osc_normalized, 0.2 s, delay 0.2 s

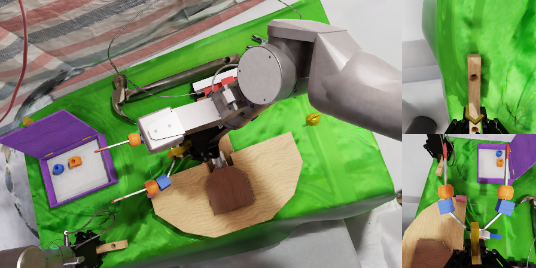R 387 25 137, -7 69 -72, 99 11 0, 11. L 260 301 18, -2 0 -100, 99 -10 -2, 16. Camera 278 -105 713, 21 16 -96, -29 -93 -22

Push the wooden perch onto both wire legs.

[0.000, 0.000, 0.000, 0.000, 0.000, 0.000, 1.00, 0.047, -0.048, 0.180, -0.098, -0.108, -0.147, 1.00]
